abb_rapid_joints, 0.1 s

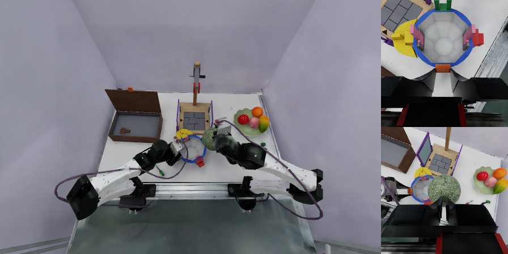R joints 66 59 69 -54 42 28, 195 -119 286, 82 21 -53, 30 -95 8, 9. L joints -47 56 25 -6 10 9, 179 82 98, 41 -70 -59, -86 -50 0, 40. Camera -132 25 973, 50 -2 -87, -1 -100 2
T_ROB_R: MoveAbsJ [66.2,59.4,69.2,-53.9,42.1,27.8], vmax, fine, tool0;
T_ROB_R: g_MoveTo 9.5;
T_ROB_L: MoveAbsJ [-46.8,55.6,24.8,-5.8,10.4,8.6], vmax, fine, tool0;
T_ROB_L: g_MoveTo 40.0;

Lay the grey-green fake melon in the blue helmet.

T_ROB_R: MoveAbsJ [72.5,61.1,65.0,-43.6,46.2,28.6], vmax, fine, tool0;
T_ROB_R: g_MoveTo 0.0;
T_ROB_L: g_MoveTo 0.0;
